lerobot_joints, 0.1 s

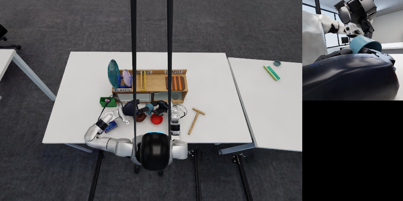R joints -14 -2 1 -10 -12 53 65, 257 9 151, -53 80 27, 81 58 -12, 2, tips -18 76 115, -17 94 116, -53 46 56. L joints -14 72 -28 -25 33 -28 28, 239 63 197, 37 -55 -75, -12 -83 55, 73, tips 15 42 125, 18 131 123, 51 52 62. Camera -139 14 1049, 46 0 -89, 4 -100 2
{"right_j1.pos": -14.0, "right_j2.pos": -2.0, "right_j3.pos": 0.9, "right_j4.pos": -10.2, "right_j5.pos": -11.7, "right_j6.pos": 53.4, "right_j7.pos": 64.5, "right_grip.pos": 2, "right_thumb_x.pos": -17.9, "right_thumb_y.pos": 76.2, "right_thumb_z.pos": 115.3, "right_index_x.pos": -16.9, "right_index_y.pos": 94.3, "right_index_z.pos": 115.9, "right_middle_x.pos": -52.7, "right_middle_y.pos": 46.4, "right_middle_z.pos": 55.8, "left_j1.pos": -14.3, "left_j2.pos": 72.0, "left_j3.pos": -27.6, "left_j4.pos": -25.3, "left_j5.pos": 32.7, "left_j6.pos": -28.3, "left_j7.pos": 27.7, "left_grip.pos": 77, "left_thumb_x.pos": 14.6, "left_thumb_y.pos": 41.7, "left_thumb_z.pos": 124.6, "left_index_x.pos": 18.3, "left_index_y.pos": 130.5, "left_index_z.pos": 123.3, "left_middle_x.pos": 50.8, "left_middle_y.pos": 52.1, "left_middle_z.pos": 61.8}

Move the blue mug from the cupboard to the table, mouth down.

{"right_j1.pos": -14.4, "right_j2.pos": -2.0, "right_j3.pos": 1.5, "right_j4.pos": -10.0, "right_j5.pos": -11.4, "right_j6.pos": 53.4, "right_j7.pos": 64.7, "right_grip.pos": 0, "right_thumb_x.pos": -17.9, "right_thumb_y.pos": 76.1, "right_thumb_z.pos": 115.3, "right_index_x.pos": -17.0, "right_index_y.pos": 94.5, "right_index_z.pos": 116.0, "right_middle_x.pos": -52.7, "right_middle_y.pos": 46.4, "right_middle_z.pos": 55.8, "left_j1.pos": -14.3, "left_j2.pos": 72.0, "left_j3.pos": -27.6, "left_j4.pos": -25.3, "left_j5.pos": 32.7, "left_j6.pos": -28.3, "left_j7.pos": 27.7, "left_grip.pos": 85, "left_thumb_x.pos": 14.5, "left_thumb_y.pos": 42.0, "left_thumb_z.pos": 124.6, "left_index_x.pos": 18.2, "left_index_y.pos": 130.3, "left_index_z.pos": 123.4, "left_middle_x.pos": 50.8, "left_middle_y.pos": 52.1, "left_middle_z.pos": 61.8}
